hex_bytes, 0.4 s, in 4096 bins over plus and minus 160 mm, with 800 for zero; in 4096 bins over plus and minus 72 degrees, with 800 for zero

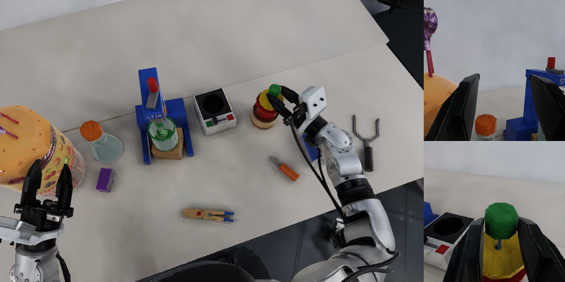R 144 553 358, -65 3 76, 76 0 65, 25. L -267 453 145, 18 -43 89, 98 -2 -20, 43. Camera 680, 0 92 40, 100 0 0

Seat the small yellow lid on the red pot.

7AC7F78007FC8017F7CED92456992699A75A8A5789
